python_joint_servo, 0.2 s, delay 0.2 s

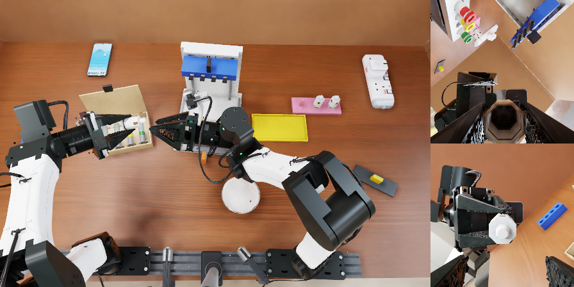R joints 38 100 46 59 -45 50, 284 116 255, 12 99 5, 68 -5 -73, 56. L joints 20 69 48 -35 72 -81, 287 191 259, 51 -82 -26, 70 22 68, 25. Camera -44 -21 886, 41 1 -91, 1 -100 0
right.servo_j([0.671, 1.752, 0.798, 1.027, -0.794, 0.875])
right.gripper.move(0.056)
left.servo_j([0.353, 1.211, 0.845, -0.618, 1.251, -1.413])
left.gripper.move(0.025)

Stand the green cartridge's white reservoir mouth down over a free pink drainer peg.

right.servo_j([0.669, 1.748, 0.808, 1.030, -0.796, 0.872])
left.gripper.move(0.000)
